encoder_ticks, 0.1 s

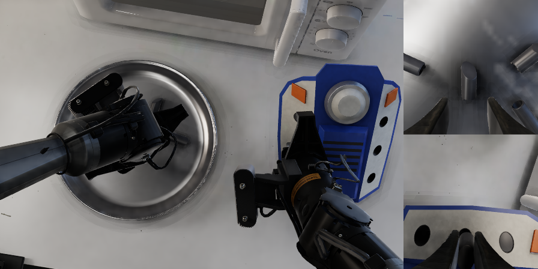R joints 42 80 -34 -39 24 -28, 255 -131 103, 52 12 -84, 82 19 54, 13. L joints -41 106 -57 11 47 -97, 238 96 36, 9 10 -99, 69 -72 -1, 33. Camera 83 -32 893, 22 4 -98, 18 -98 0
2524,2963,1663,1601,2322,1735,13,1587,3259,1396,2169,2588,945,33

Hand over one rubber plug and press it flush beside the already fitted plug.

2513,2968,1675,1582,2306,1745,8,1589,3279,1406,2177,2557,943,34
